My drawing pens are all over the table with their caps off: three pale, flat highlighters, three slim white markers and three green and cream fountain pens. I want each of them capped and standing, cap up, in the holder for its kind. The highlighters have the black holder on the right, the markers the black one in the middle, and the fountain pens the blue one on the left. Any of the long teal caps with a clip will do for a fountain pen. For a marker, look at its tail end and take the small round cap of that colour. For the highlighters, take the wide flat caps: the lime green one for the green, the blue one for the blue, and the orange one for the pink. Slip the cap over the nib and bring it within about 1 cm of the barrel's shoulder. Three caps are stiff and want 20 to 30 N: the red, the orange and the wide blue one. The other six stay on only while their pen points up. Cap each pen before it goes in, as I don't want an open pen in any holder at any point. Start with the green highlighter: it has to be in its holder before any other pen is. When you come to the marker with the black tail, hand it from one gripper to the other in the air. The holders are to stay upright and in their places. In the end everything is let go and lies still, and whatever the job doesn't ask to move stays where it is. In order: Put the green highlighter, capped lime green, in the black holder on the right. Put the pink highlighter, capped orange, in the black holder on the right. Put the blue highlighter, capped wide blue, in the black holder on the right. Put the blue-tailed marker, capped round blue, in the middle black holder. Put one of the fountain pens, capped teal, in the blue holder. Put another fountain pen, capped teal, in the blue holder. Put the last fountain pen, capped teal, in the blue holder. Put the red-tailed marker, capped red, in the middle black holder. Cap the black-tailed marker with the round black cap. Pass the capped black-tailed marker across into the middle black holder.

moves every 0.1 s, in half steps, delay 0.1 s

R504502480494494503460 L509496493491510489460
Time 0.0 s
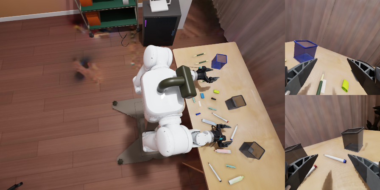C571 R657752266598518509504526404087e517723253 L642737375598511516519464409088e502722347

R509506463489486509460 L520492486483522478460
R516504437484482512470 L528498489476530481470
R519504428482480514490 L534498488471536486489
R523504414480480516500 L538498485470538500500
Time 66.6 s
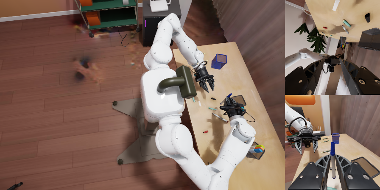C571 R647720324513537592599502485010e583686210 L622726337536515408588528538044e543667420

R608476525498534502490 L521540609520454547500
R606480523498532502490 L521542609522452547500
R598484522498530502490 L518542613525452545500
R592490519496532501490e525516561 L518540613525452543500
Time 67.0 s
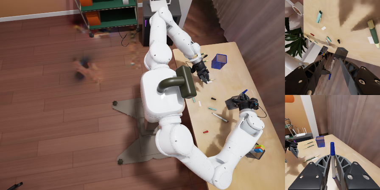C571 R670716329535539585592502461010e589688220 L625736359553545428556545569044e531660424

R574496517498526502490e519518555 L520536613527454542500
R561500516500522502490 L518534613527456542500
R534506504498512502490 L516530611527460540500
R510498503 L515532611529462540500
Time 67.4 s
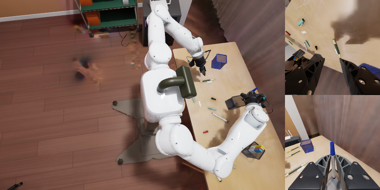C571 R684715332549541577584502446010e593690229 L627746382551575457514541590044e527658424

R502502496 L515528607530466538500e535516496
L514526602530468536500e543520493
L507528594526470533500
L502526585526474533500
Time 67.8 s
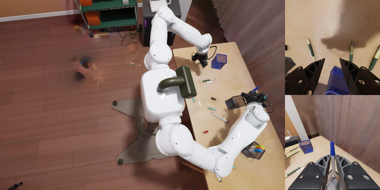C571 R685715332549541577584502445010e594690230 L628753403534593486482521596044e535660423

L505516573525478527500
L507512559522482521500
L502508534511490511500
L502500514
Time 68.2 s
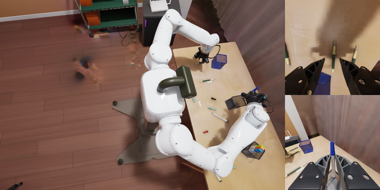C571 R685715332549541577584502445010e594690230 L629757416517598505467501594044e544662421

L499498506
L500498504
L500498504
L500498504
L500500504
L500500504
hold
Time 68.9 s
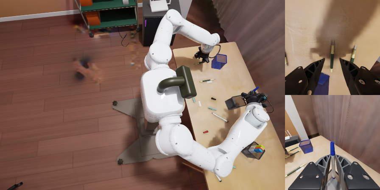C571 R685715332549541577584502445010e593690230 L629757416516599505466500594044e545662421

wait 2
R500516500508504499490
R500530502516506498490
R496562501512504501490
R498576504
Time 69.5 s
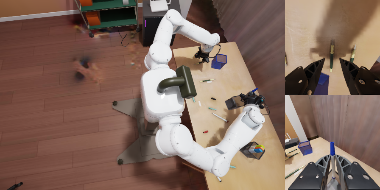C571 R685720331552535578582504444010e592693230 L629757417516599505466500594044e545662421

R497582506
R497580506
R495566505
R495552505
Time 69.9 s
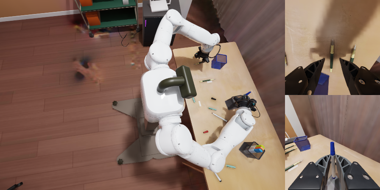C571 R685735331552535578582505443010e590697233 L629757417516599505466500594044e545662421

R497528506
R500516504
R500504504500498500514
R498500504500498500512
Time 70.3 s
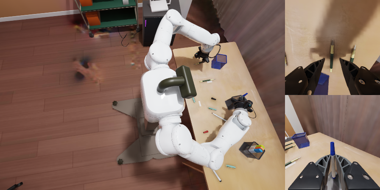C571 R685741331551535578582506443011e589699235 L629757417516599505466500594044e545662421

R500494504500500500510
R498494502
R493490491
R488488480
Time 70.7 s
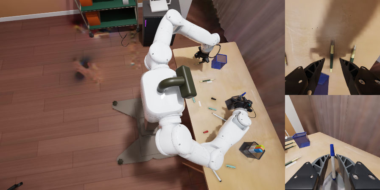C571 R684741331551536578582506444021e589699234 L629757417516599505466500594044e545662421

R482484470
R476480463
R468484464491486491524e481494455
R463488471478474481524e493482459
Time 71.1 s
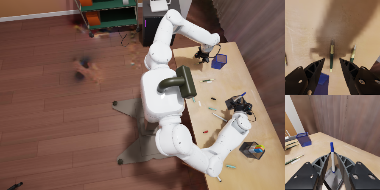C571 R679738325550536579584504445026e586698227 L629757417516599505466500594044e545662421

R461492477470464478514
R458492481467456476500
R458496483465452475500
R457500487463450475500
